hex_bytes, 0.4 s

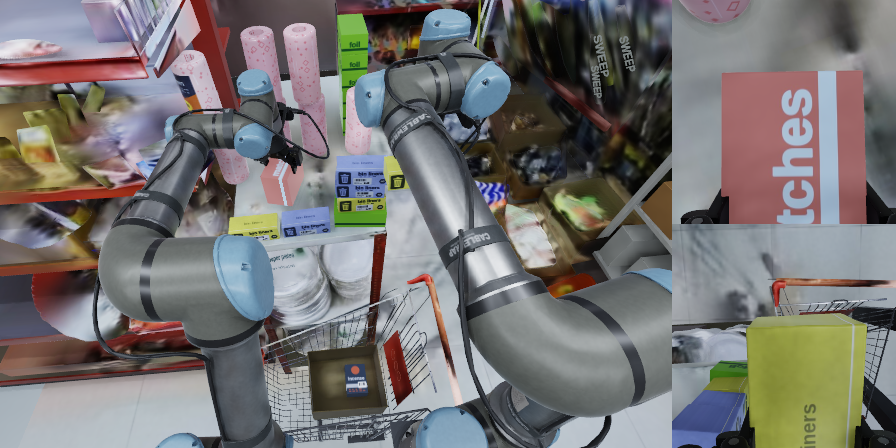R 164 558 618, 0 100 -1, 7 -1 -100, 57. L -182 711 799, 5 98 20, 98 -1 -21, 77. Camera 830, -2 77 64, 100 3 0

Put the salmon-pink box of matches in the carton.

800800800800800800CF1421A034E981F8057D9959
